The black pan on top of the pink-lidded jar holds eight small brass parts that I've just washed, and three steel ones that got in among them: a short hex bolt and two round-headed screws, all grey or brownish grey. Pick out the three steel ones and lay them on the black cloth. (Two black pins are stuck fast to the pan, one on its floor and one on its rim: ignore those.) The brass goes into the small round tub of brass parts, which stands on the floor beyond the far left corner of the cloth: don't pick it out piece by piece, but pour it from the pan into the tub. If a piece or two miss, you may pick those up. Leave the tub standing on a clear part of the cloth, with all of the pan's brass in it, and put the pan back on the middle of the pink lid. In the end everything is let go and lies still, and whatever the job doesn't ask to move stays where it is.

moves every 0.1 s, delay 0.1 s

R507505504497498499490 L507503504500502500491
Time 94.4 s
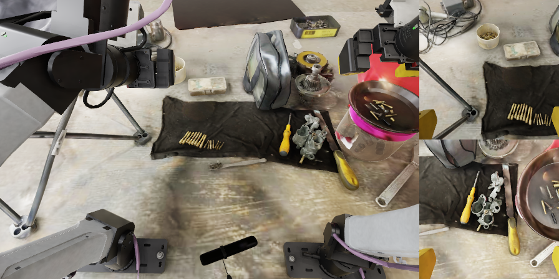C552 R577570342499589545600502498095 L464569350500556583600502498095

R513510508495496498490 L513507508499505500491
R528522518489492496473 L530515518499510499471
R539530525485487495478 L544521527499515499475
R547535530482483494464 L553527539500517499467
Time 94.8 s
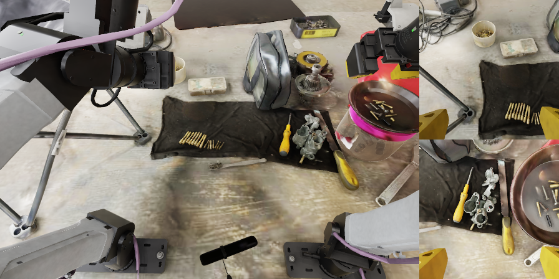C552 R585576347500593535600500501064 L470574353505559581600503492063

R550538531480481493475 L554527548501516498479
R547537527480480493467 L543526559502509497483
R545535523481480493479 L534525566503504497493
R532530512485484494483 L523523573504498497500
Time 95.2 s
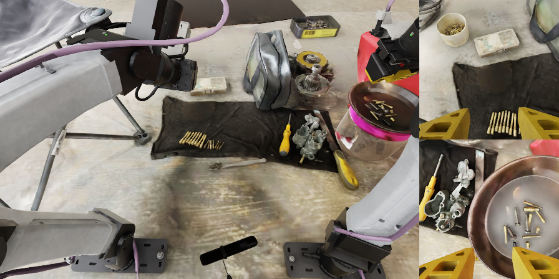C552 R601590360501599516598496517020 L484590368513566574598503480036

R521525504489488496494 L515517579505494496500
R508516496493492497500 L510512584507491496500
R503511496496495498500 L508512584506490496500
R501509495496497500500 L504516582505489497500
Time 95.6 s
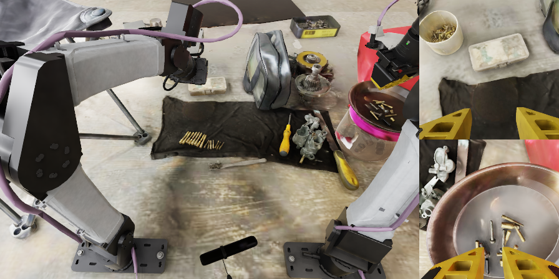C552 R606596362504600509596494526014 L487602392508568573599503486036

R500506496497498500500 L498519580504487497500
R500502497 L486520578504485498500
R500502497 L477522576504483499500
R499502497 L469520568504483499500
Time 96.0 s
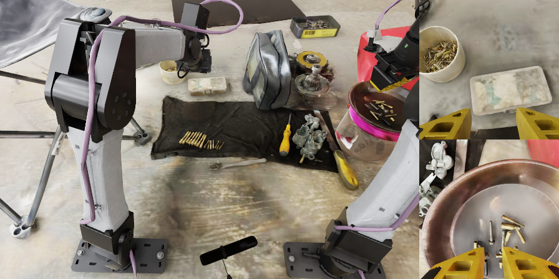C552 R607597362504600508596494526014 L487611413501568574600502496036

R499502497 L466519561503484499500
R499502497 L471516545502488500500
R499502497 L477513534501491500500
R499502497 L485510519500494500500
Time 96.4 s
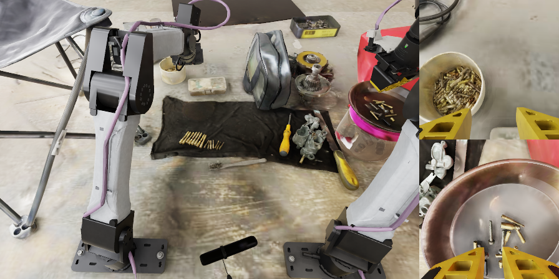C552 R607597362504600508596494527014 L477617432492566575599501510036

R499502497 L491507512500497500500
R499502498 L494505506
R499502498 L495504505
R499502498 L495503504
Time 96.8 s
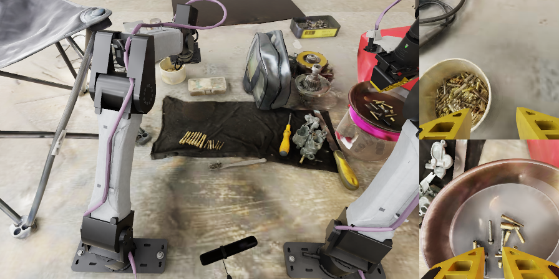C552 R607597362505600508596493527014 L476619435490566575599501512036

R499502499 L495503504
R499502499 L495504504
R500502499 L495504504
R500502498 L495503504
R500502499 L495504504
R499502499 L495504504
R499502499 L495504504
R499502499 L495504504
R500502499 L495504504
R500502498 L496503504
R500502499 L497501503
R499502499
R499502499
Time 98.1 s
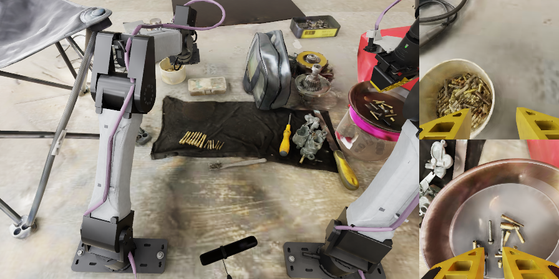C552 R607597362505600508596493527014 L475620436490566575599501513036

R499502499
R500502499
R500502499
R500502499
R499502499
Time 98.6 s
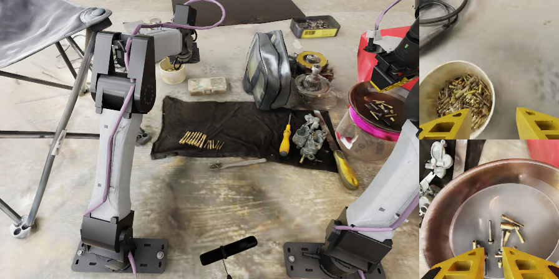C552 R607597362505600508596493527014 L474619436489565575599501514036

R499502499
R499505498 L500503502
R500509497 L500504505
R500513497 L499507511
R501513498 L498509514
R502511500 L497511516
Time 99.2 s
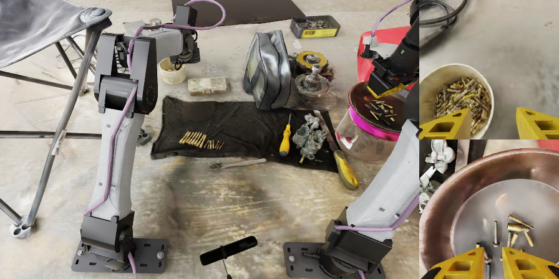C552 R606602360502600503596497528014 L474621439489565575599501514036

R502508500504500498500 L497512515
R503504500505500498500 L499512511
R503501501506501498500 L500511508
R503496502506501497500 L501511505
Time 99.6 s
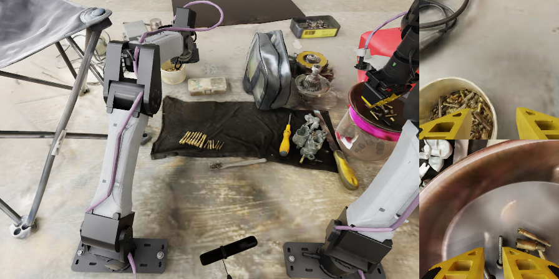C552 R606609359502600502596498528014 L473625444488565575599501516036

R502495502505500498500 L501511505
R501494502505500498500 L501511504
R501495501504500498500 L501510504
R501497501504500498500 L501509503
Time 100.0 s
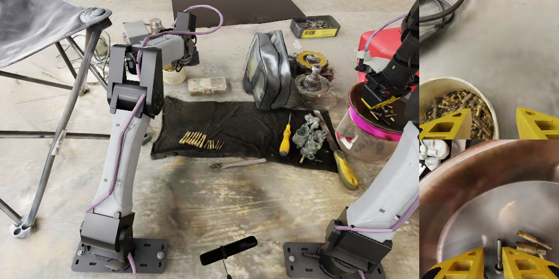C552 R606609359503600504596497528014 L473629445487566574599501516036

R501498501503500499500 L502507503
R501500501503500499500 L502505503
R501501501 L502507503
R501502501 L503509502
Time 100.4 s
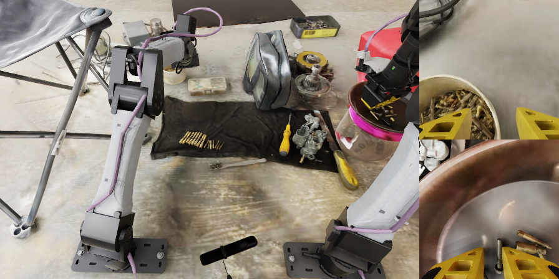C552 R606609359503600505596496527014 L473630445487566574599501516036

R501503501 L502511501
R501503501502500499494 L502510500500502500464
R501503501502500500494 L502509499500502500464
R501503501501500499494 L502509498499502500485
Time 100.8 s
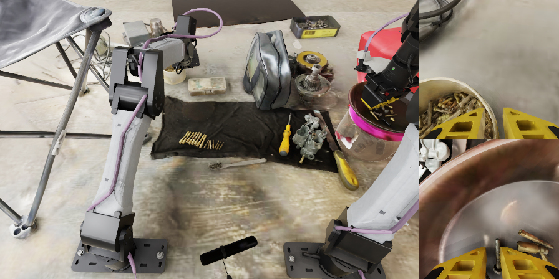C552 R606609359502600506596496528008 L473630446487565575599501516005

R503503502 L502510498499502500495
R503502502501500499495 L502508498499502500495
R503502502 L502505498499502500495
R503498502 L502502498
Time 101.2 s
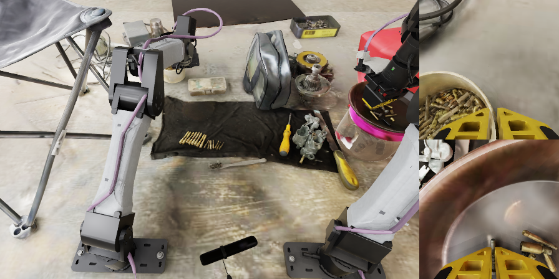C552 R605609359502600506596497528002 L473630446487565575599501516006

R503494502 L502499498
R503485502 L502499498
R503475502 L502499498
R503469502 L502499498
R501468499 L502500498
R499476496 L502499498
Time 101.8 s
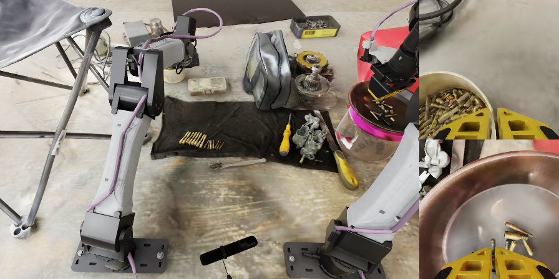C552 R607600361505599510596493527002 L473630446487565575599501516006

R498483494 L502499498
R498492493497501501498 L502499498
R498496494 L502500498
R499498496 L502500498
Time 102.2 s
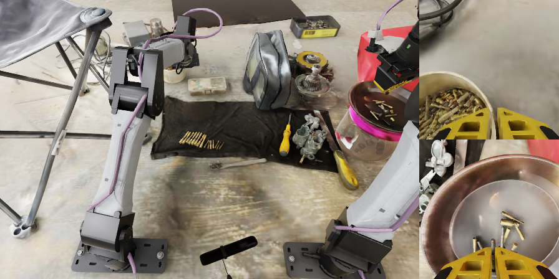C552 R607597360504600508596494528002 L473630446487565575599501516006

R500498498 L502499498
L502499498
L502499498
L502500498
L502499498
R500498500 L502499498
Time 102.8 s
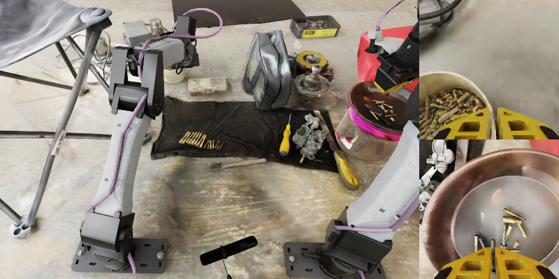C552 R607597360504600507596494528002 L473630446487565575599501516006

L502499498
L502500498
L502500498
L502499498
R489499500 L501496498
R477499499501501501498 L501493498500501501495
R453499495502502503498 L501485497502501501495
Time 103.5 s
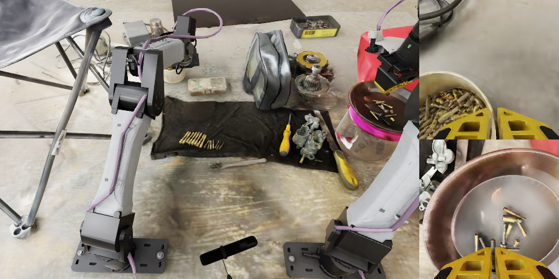C552 R606597359504600506596495526002 L473630446488565575599500516006

R430497494504502503498 L502476496503501501495
R419498494507503503498 L501467492505501501495
R418503497509504503498 L501457489506500502495
R425520499508507504498 L501450481508498502495
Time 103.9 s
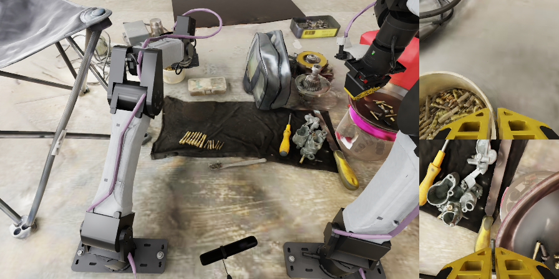C552 R582599355501600505596497529002 L472630444487566574599501516006

R429534503508508505498 L501443479510497502495
R431543506508508505498 L500441469512495501495
R432544509510508505498 L502441465514494500495
R437545512511508505498 L502444459515493499495
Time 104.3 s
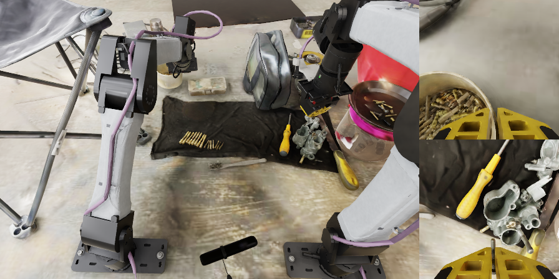C552 R562612352500600503596499528002 L471628433485569571598505517006

R442548513512508505498 L502447459516492499495
R457550514511507505498 L507450460517496498495
R469554515509506504498 L512454461517500498495
R483545515507505503498 L524457462516508497495
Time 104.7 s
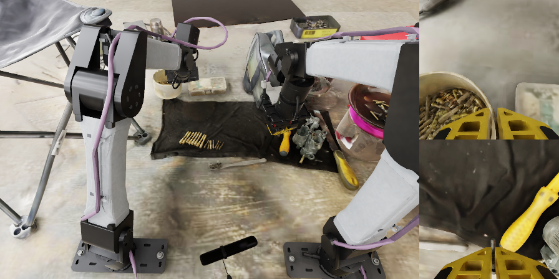C552 R545628352498600508597500525002 L473624414482569570598506519006

R489533514507504503498 L533458464515515496495
R492517512507502503498 L542459467515521496495
R493510509506501502498 L548462469514527495495
R494507505504500501514 L551465473513531495495
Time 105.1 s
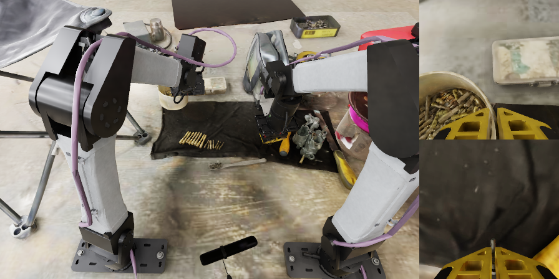C552 R543639355496599512598501521002 L483622397497567574600504501006

R495506502502500501514 L552469476512534495495
R496506499501499501511 L554471479511537495495
R496505498 L556472479511539495495
R496505498 L553475481511538495495
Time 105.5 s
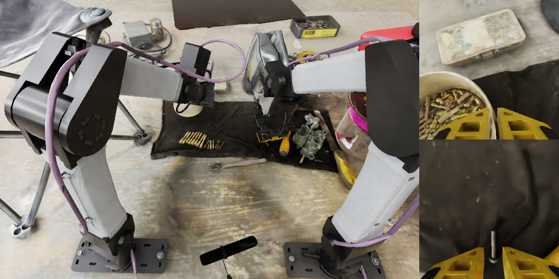C552 R542639356496599513598501520015 L497623388523569569595500468006

R497505498 L550477482511536494495
R497505498 L539481489510527495495
R497505498 L530485494510520495495
R497505498 L521489500510513496495
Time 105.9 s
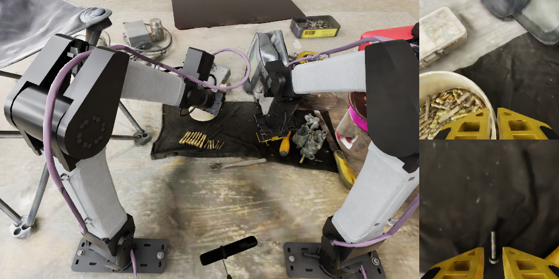C552 R542639356496599513598501520015 L506624383540568561584498446006

R497505498 L516494502509508497495
R497504498 L512497504507505498495
R498503498 L511498504507504498495
R498501499 L510496505507504498495
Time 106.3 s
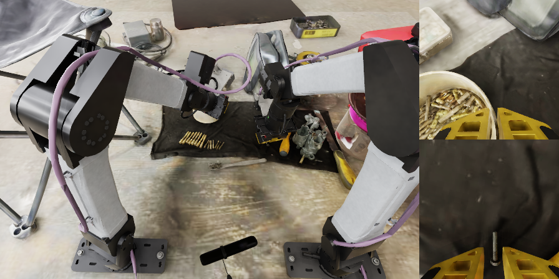C552 R542640355496599513598501521015 L508627381544569558581498441006

L510496506507503497495
L510496506507503497495
L510496506507503497495
L509494505507503497495
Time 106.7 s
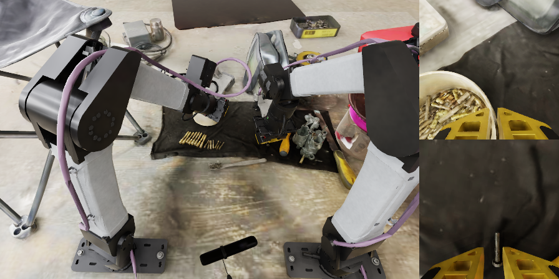C552 R542640355495599514598502521015 L508630382544569557580499441006

L509495504506503498495
L508495503506503498495
L508495502506503498495
L508495502505503498495
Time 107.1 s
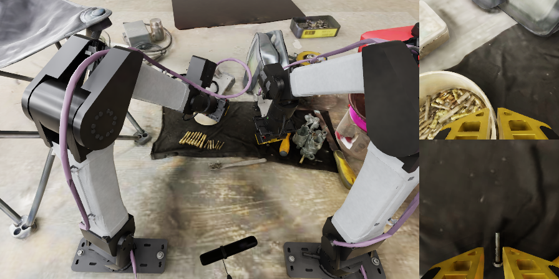C552 R542640355496599514598501521015 L509630382544569558580499440006

L507495501505503498495
L507495501505503498495
L507495501505503498495
L507495501505503498495
L507495501505503498495
L507495501505503498495
L507495501504502498495
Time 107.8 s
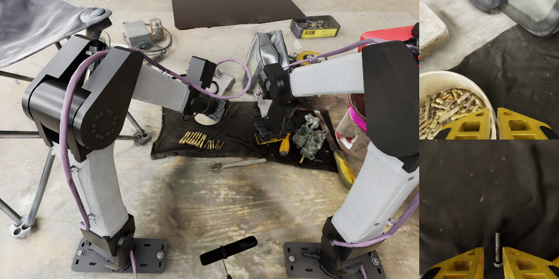C552 R542640355496599514598502521015 L509630383545568559580500440006

L506494502503502498495
L505494502503501498495
L504495502
L503495502
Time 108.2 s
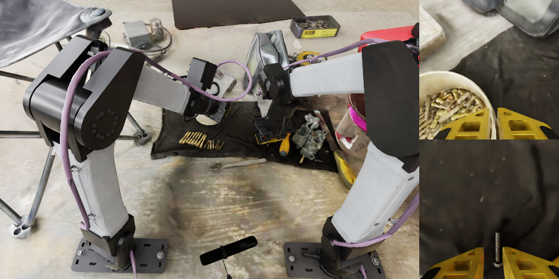C552 R542640355496599514598502521015 L510630382546567559579500439006

L503494503
L503494503
L502494503
L503494503
L503494503
L502494503
L502494503
R501490500 L503494503502500499527
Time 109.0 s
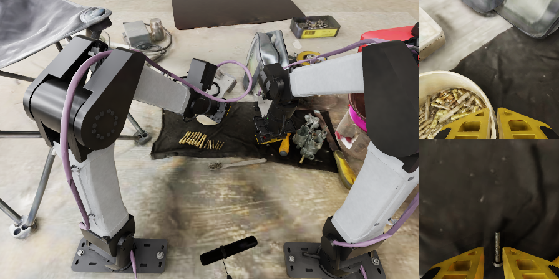C552 R542640355496599514598502521015 L510630382546567559579500439006

R503481500500499499500 L502494503502500499527
R508459500500498499500 L502495502501500499520
R512438503501496498500 L501497500
R526429503501494498500 L500493499
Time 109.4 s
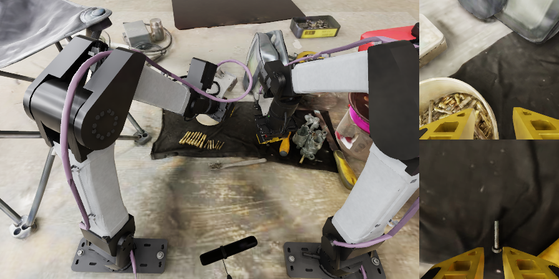C552 R542635354496599512598501522015 L510629383547565560579501438031

R541432498499492497500 L500488499
R556443489495491495500 L499476497
R561449484493489494500 L497464495
R560450483493487495500 L491447488502498499500
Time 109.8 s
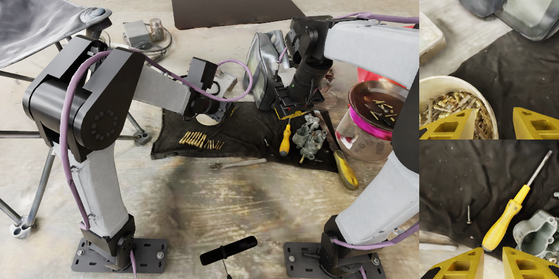C552 R557613357498599515597498525015 L510627382546566559579500438031

R559448484494486495500 L484437480503496498500
R560453484495485496500 L472435467503493497500
R561460483494484496500 L463440457502490497500
R565480482492484496500 L455449449500488498500
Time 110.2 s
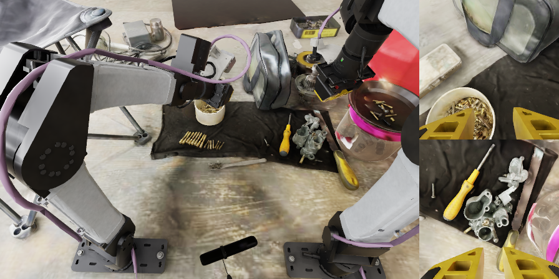C552 R577596356502599515594494532015 L506603376548557567580503440031

R567496483491483496500 L453453448498487498500
R566509485491482497500 L451456449498486498500
R564512488493482497500 L450458450498486498500
R547513493495484497500 L447461451499485498516
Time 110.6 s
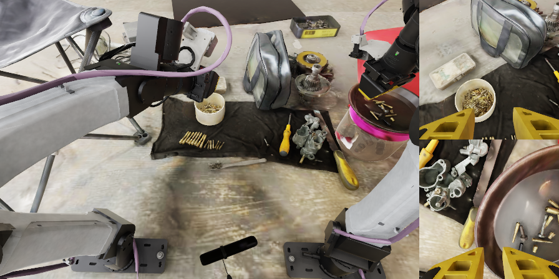C552 R600595352504600509591493541015 L494582360546547575585503447031

R532514497497486497500 L445461453500484498516
R517513501499490498500 L445455454502483497523
R509513502499493499500 L445449455504483496515
R506511501498496499500 L446451456505484496521
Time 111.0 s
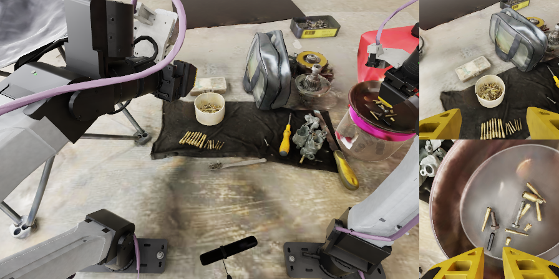C552 R606599350504600508586492550015 L480564346537538584591503458061

R505507501499497500500 L448456457504485496514
R506505500 L459471465501488497513
R505505499 L470481472499491497506
R504506499 L485498483496496499500
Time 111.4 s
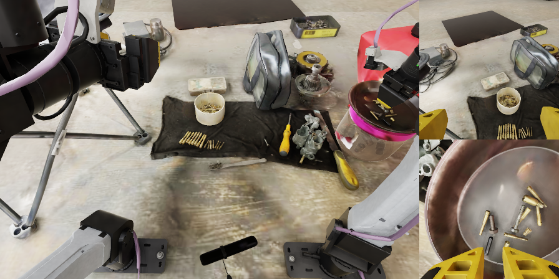C552 R606599351505600508585492551015 L465548336526527593596503472079

R504506499 L493506488495498499500
R504505499 L497505490496500499500
R504505499 L497502491497500499500
R504505499 L497501491
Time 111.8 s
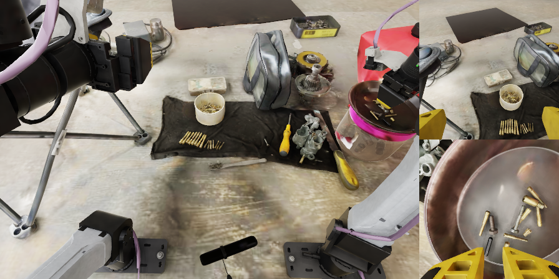C552 R606599351505600508585492551015 L464549335525530592596502473079

R504505498 L497500492
R504505498 L497499492
R504505498 L497498492
R504504499 L497498492
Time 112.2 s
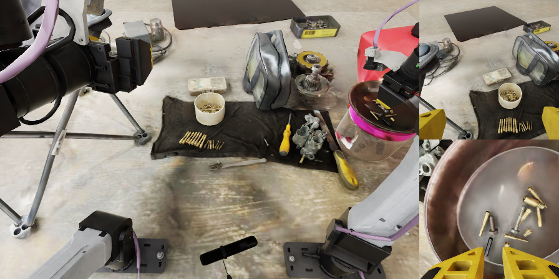C552 R606599351505600508585492551015 L464550334526530592596501472079

R504504499 L497498492
R504504499 L496498493
R503504499 L496498493
R503504499 L496498493
R503504499 L497498493
R503504499 L497498493
R503504499 L496498493
R502504500 L496498493
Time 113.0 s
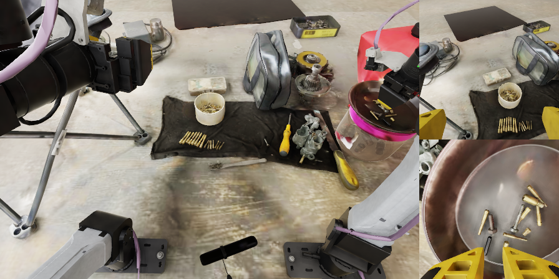C552 R607600351504600508585492552015 L464550334526531592596501472079

R501503500 L497498493
L496498493
L496498493
L496498493
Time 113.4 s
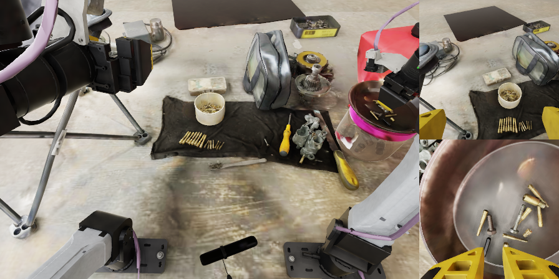C552 R607601351504600507585493552015 L465550334526531592596501472079

R501503500 L496498493
R501507501 L496498493
R501511501 L496498493
R501514502 L496498493
R502512502 L496498493
R502510503 L496498493
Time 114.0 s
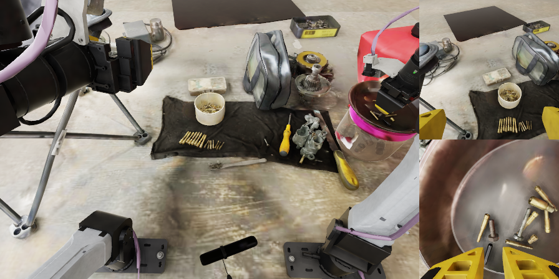C552 R607605350503600506585494552015 L464550334526531592596501472079

R502506503 L497498493
R501505502 L498499495
R501504502 L499500497
R501504501
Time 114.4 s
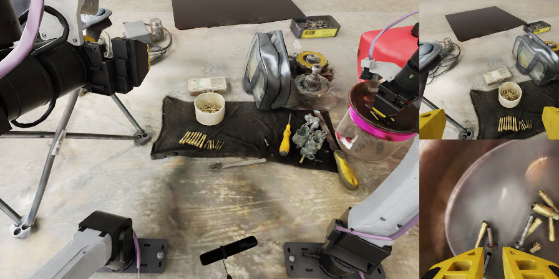C552 R608607351504600506585494552015 L464549333525531592596501473079

R501503501
R500504500
R500504500
R500503500
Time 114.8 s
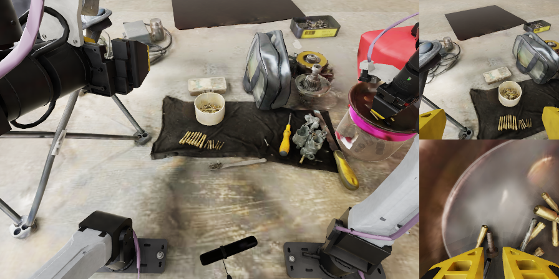C552 R608609351504600506585494552015 L464549333525531592596501473079

R500501501501500499492
R500500501500500499492
R500499500500500499495
hold
